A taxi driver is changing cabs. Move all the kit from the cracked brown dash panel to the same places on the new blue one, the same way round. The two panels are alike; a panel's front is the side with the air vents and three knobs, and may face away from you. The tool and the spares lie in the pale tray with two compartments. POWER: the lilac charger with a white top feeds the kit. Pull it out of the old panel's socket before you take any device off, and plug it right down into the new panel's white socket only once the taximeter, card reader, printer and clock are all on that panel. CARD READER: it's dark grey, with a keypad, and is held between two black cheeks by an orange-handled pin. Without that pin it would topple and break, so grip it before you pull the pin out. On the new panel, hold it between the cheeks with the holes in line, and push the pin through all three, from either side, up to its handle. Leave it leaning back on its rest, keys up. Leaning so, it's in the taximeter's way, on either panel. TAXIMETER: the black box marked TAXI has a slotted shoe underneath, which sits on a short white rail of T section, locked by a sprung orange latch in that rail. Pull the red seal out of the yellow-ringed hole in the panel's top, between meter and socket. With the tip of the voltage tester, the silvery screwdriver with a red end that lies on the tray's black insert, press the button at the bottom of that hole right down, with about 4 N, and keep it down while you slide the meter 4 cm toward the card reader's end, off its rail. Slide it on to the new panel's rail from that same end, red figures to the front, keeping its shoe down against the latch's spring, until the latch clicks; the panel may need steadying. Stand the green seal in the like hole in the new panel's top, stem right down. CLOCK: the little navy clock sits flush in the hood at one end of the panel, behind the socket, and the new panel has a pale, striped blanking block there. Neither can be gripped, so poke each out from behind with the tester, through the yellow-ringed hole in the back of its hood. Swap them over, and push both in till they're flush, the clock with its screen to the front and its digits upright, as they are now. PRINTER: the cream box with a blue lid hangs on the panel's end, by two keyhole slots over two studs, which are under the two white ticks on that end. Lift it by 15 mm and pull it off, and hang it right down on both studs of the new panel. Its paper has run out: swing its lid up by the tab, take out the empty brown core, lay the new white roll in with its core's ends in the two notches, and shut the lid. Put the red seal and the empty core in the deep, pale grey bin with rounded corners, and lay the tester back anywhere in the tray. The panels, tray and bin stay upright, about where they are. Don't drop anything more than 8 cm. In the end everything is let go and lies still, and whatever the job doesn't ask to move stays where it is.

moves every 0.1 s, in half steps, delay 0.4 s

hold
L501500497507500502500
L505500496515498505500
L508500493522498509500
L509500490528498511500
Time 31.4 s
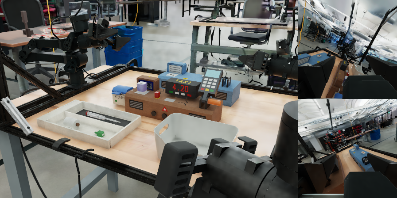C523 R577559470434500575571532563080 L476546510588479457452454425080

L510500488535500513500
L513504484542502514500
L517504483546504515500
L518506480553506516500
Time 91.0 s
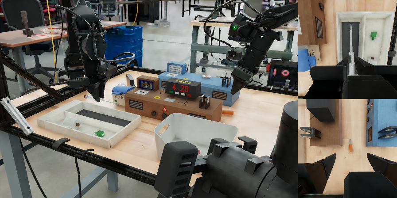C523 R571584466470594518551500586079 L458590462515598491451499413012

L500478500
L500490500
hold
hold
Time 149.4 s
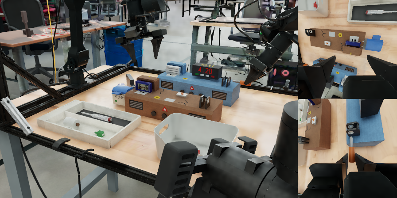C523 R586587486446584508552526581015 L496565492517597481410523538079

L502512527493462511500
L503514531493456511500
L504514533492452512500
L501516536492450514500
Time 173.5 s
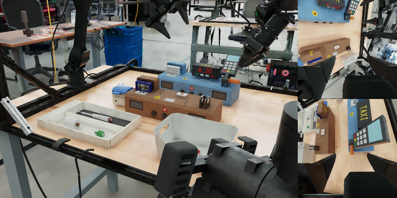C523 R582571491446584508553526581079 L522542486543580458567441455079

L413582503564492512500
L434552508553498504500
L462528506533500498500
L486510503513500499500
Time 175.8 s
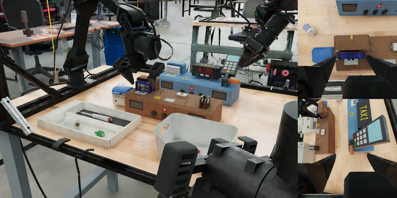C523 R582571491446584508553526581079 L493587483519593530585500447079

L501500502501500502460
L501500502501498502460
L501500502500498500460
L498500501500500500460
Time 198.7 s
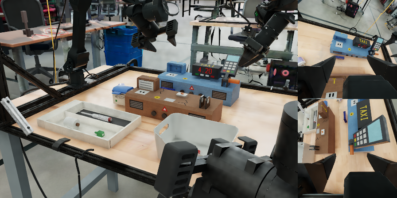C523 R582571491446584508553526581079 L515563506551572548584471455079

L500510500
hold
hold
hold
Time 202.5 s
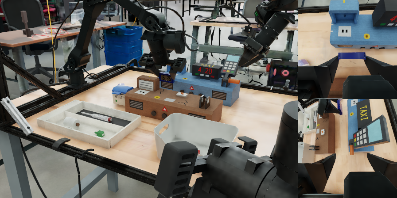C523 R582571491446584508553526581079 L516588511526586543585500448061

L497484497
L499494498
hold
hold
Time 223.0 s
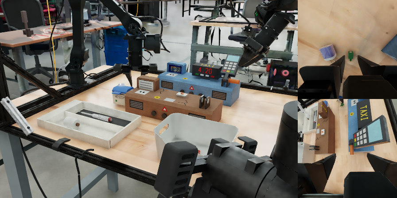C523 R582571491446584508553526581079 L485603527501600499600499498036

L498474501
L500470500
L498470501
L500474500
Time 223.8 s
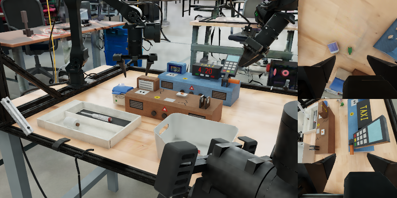C523 R582571491446584508553526581079 L485592527500600499600500498078

L498476501
L500488500
hold
hold
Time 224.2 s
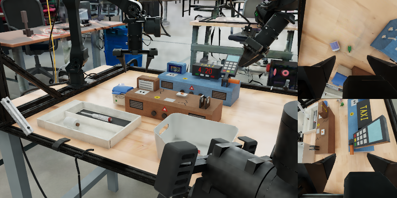C523 R582571491446584508553526581079 L485586527500600499600500498078

hold
hold
L499510503495500504500
L498532507479502508500
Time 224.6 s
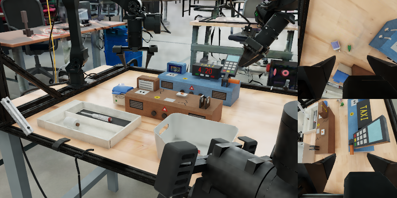C523 R582571491446584508553526581079 L485584527501600499600499498078

L499554513459502511500
L499564515445502506500
L500560517439498497500
L502544516447496490500
L502524512467496491500
L501508504485498495500
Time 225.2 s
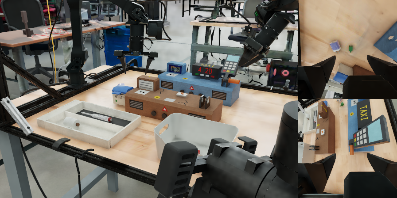C523 R582571491446584508553526581079 L485591529495598480600504497078

hold
hold
hold
hold
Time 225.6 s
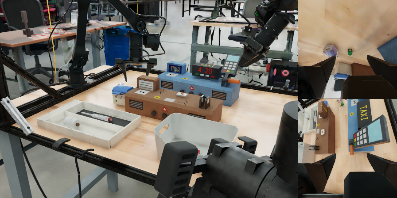C523 R582571491446584508553526581079 L485598532500587451600499499078

hold
L499502498500500500460
L500502500500500500460
L500500500500500500464
L503498501500500500483
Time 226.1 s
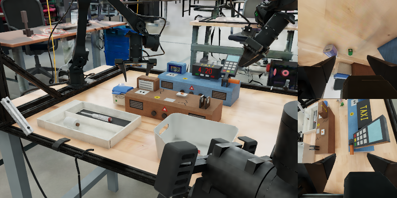C523 R582571491446584508553526581079 L485599532501587451600499499078

L502500499500500500493
L500500500
hold
hold
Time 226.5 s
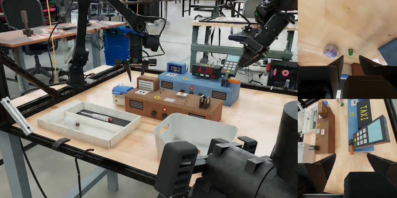C523 R582571491446584508553526581079 L485599532501587451600499499034

hold
L500510494
L501520487
L500526483500504500500
L500518489
L499518487
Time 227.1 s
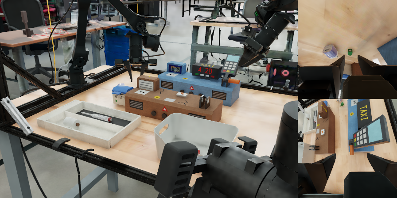C523 R582571491446584508553526581079 L485599532501587451600499499031

L499522487
L499526485
L499516492
L500508494
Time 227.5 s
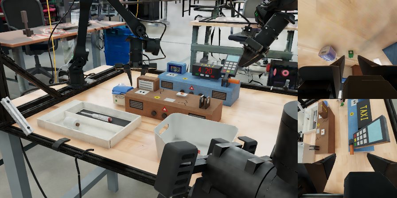C523 R582571491446584508553526581079 L485603529500587451600499498031

L500506496
L499506496
L499504498501500502469
L500502500501500502469
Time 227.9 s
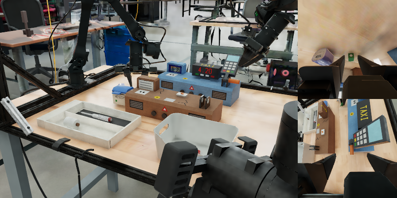C523 R582571491446584508553526581079 L485607527500587451600498497031

L500500500500500500483
L497500499500500500488
L498500501500500500488
L500500500500500500488
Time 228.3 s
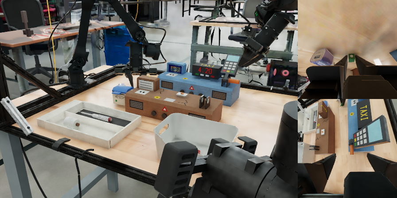C523 R582571491446584508553526581079 L485608527500587451600499497015

L500488500
L500476500
L500468500
L500470500
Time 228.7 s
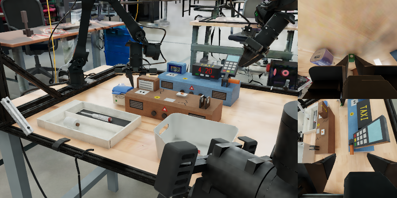C523 R582571491446584508553526581079 L485608527500587451600499498013

L500470500
L500470500
L500470500
L500480500
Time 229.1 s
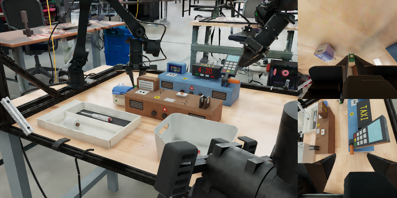C523 R582571491446584508553526581079 L485603527500587451600499498013

L500480500
L497474499
L500470500
L498470501
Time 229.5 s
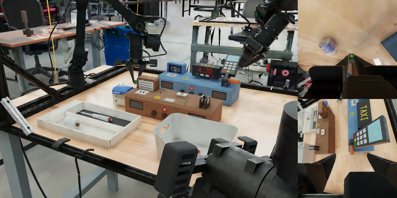C523 R582571491446584508553526581079 L485598527500587451600499498013

L500470500
L500470500
L500468500
L500480500
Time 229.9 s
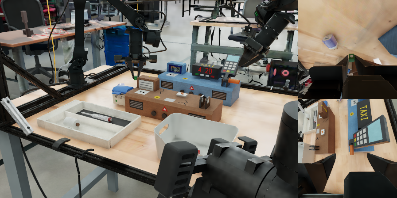C523 R582571491446584508553526581079 L485593527500587451600499498013

L500492500
hold
hold
hold
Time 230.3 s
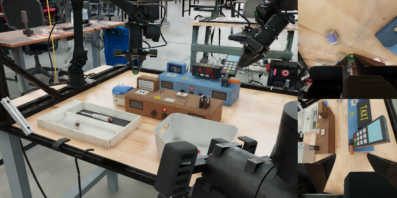C523 R582571491446584508553526581079 L485587527500587451600499498013

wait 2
L503500503502504495490
L519500510512512481490
L539496517521524460490
L558486523532536443490
L573472528542542431490
L583452528551544425490
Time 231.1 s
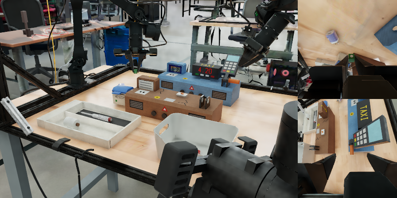C523 R582571491446584508553526581079 L486586527501588452600496496013

L585434528555542424490
L581418523555536426490
L568410521552528433490
L553412516546522442490
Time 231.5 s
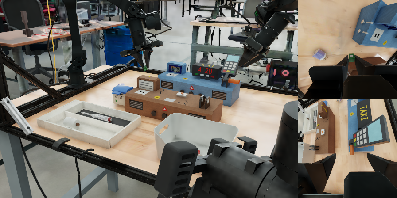C523 R582571491446584508553526581079 L498583532528591470586462467013

L536426510537514456490
L519454506522508474490
L506480504509502490490
hold
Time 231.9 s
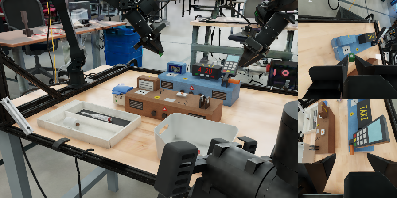C523 R582571491446584508553526581079 L513567536565575490550447432013

hold
hold
hold
L506504498502502499490
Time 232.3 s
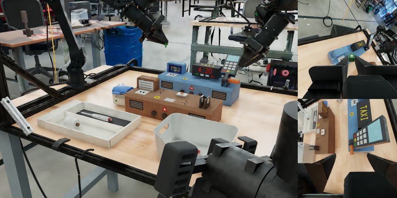C523 R582571491446584508553526581079 L517559537576565495538449423013

L519514493510504498490
L538526488522506496490
L550540479532508494490
L557550470538510492490
L556556462540510491490
L552558457541510491490
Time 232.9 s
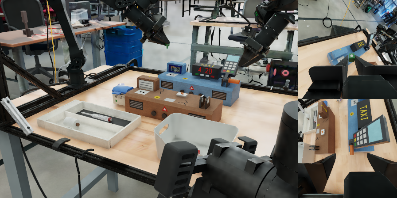C523 R582571491446584508553526581079 L520561536577564497536453420013

L542558452541508491490
L531554452538508492490
L520544458531506492490
L512534470526504495490
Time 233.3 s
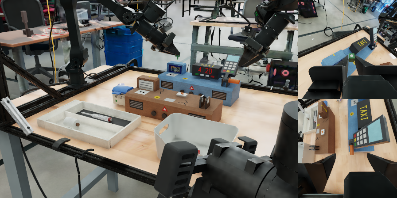C523 R582571491446584508553526581079 L530571530580559507527474408013

L506522481516502496490
L500512494506500500490
hold
hold
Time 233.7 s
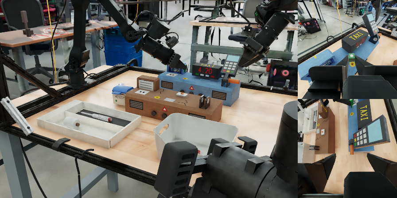C523 R582571491446584508553526581079 L536582521584552516521496402013

hold
hold
hold
L502504499
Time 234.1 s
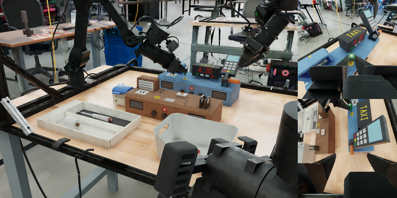C523 R582571491446584508553526581079 L536584519585550518520501402013

L503508501499500498490
L502512499
L500512500501500497490
L499510498
L500510500
L498510501
L498508501
